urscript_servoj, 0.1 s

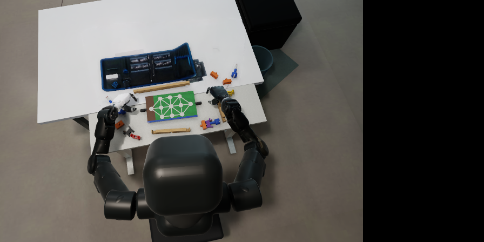R joints -34 -29 24 -1 -42 29 45, 507 -181 64, 10 52 -85, 98 11 18, 40, tips -33 82 168, -36 143 179, -33 94 115, -52 95 113, -70 99 108. L joints -32 34 -12 6 33 14 -48, 498 220 57, -2 -55 -83, 100 -6 2, 39, tips 3 85 165, 5 146 178, 14 99 112, 32 102 111, 50 107 111. Camera 25 -5 1151, 31 -2 -95, -8 -100 -1
servoj([-0.5922, -0.5083, 0.4122, -0.0167, -0.7344, 0.5092, 0.7784]) # right
rq_move(138) # right
set_thumb([-0.033, 0.082, 0.168]) # right
set_index([-0.036, 0.143, 0.179]) # right
set_middle([-0.033, 0.094, 0.115]) # right
set_ring([-0.052, 0.095, 0.113]) # right
set_little([-0.070, 0.099, 0.108]) # right
servoj([-0.5575, 0.5888, -0.2118, 0.1032, 0.5811, 0.2416, -0.8429]) # left
rq_move(140) # left
set_thumb([0.003, 0.085, 0.165]) # left
set_index([0.005, 0.146, 0.178]) # left
set_middle([0.014, 0.099, 0.112]) # left
set_ring([0.032, 0.102, 0.111]) # left
set_little([0.050, 0.107, 0.111]) # left

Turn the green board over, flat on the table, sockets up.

servoj([-0.5473, -0.2882, 0.2194, 0.0426, -0.8908, 0.5229, 0.9083]) # right
rq_move(149) # right
set_thumb([-0.033, 0.082, 0.169]) # right
servoj([-0.4895, 0.5077, -0.1167, 0.1262, 0.5395, 0.2650, -0.8552]) # left
rq_move(150) # left
set_thumb([0.003, 0.086, 0.165]) # left
